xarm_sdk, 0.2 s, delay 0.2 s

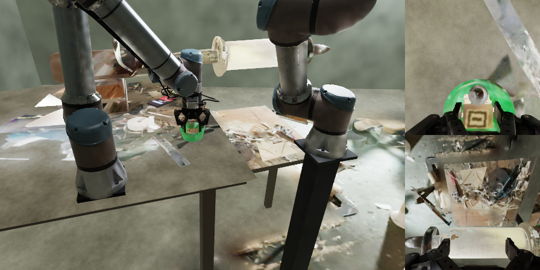R 372 -459 740, 50 -2 -86, 2 100 -1, 88. L 222 60 327, 0 0 -100, 20 98 0, 56. Camera -734 266 876, 84 -22 -50, -25 -97 0
right.set_servo_cartesian([371.7, -458.7, 740.1, -179.3, 30.3, 179.1])
right.set_gripper_position(850)
left.set_servo_cartesian([221.6, 59.8, 327.1, 179.8, -0.2, 168.4])
left.set_gripper_position(539)

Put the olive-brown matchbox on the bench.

left.set_servo_cartesian([220.8, 60.8, 324.7, 179.8, -0.1, 168.4])
left.set_gripper_position(465)
